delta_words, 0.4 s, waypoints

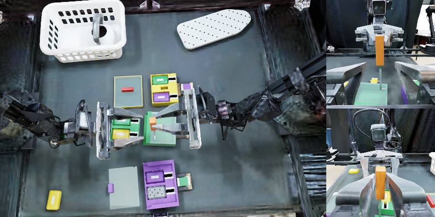R -17 638 199, -100 2 -7, -7 1 100, 16. L -63 675 194, 100 -4 6, 6 0 -100, 49. Camera 831, 0 94 34, 100 0 0

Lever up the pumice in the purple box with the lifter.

R left 3 up 3 near 1 cw 1 tipleft 1 close 16 L right 0 open 1
